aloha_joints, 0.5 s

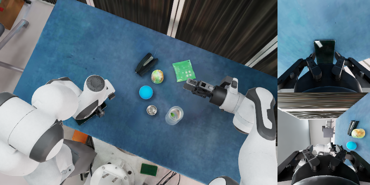R joints -39 40 35 -109 61 94 -94, 550 -73 236, -16 99 0, 0 0 -100, 85. L joints -18 7 14 -166 7 161 -34, 284 240 18, -19 8 -98, -37 -93 -1, 73. Camera 218 -64 1473, 16 11 -98, 53 -85 -1
[-0.315, 0.120, 0.249, -2.901, 0.120, 2.815, -0.585, 0.86, -0.678, 0.707, 0.610, -1.907, 1.065, 1.647, -1.643, 1.00]

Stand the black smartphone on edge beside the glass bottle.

[-0.316, 0.100, 0.252, -2.904, 0.125, 2.799, -0.589, 0.34, -0.679, 0.707, 0.611, -1.906, 1.067, 1.649, -1.640, 1.00]
